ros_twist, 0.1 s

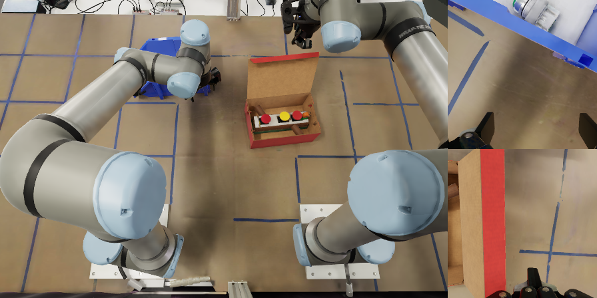R 623 -192 289, 23 4 -97, 96 13 24, 0. L 513 123 132, 0 1 -100, 53 -85 -1, 87. Camera 28 52 959, 31 -1 -95, 0 -100 1

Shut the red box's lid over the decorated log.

right_twist: {linear: {x: 0.034, y: 0.008, z: -0.041}, angular: {x: -0.15, y: 1.14, z: 0.01}}
right_gripper: {position: 0.000}
left_twist: {linear: {x: 0.000, y: 0.000, z: 0.000}, angular: {x: 0.00, y: 0.00, z: 0.00}}
left_gripper: {position: 0.087}
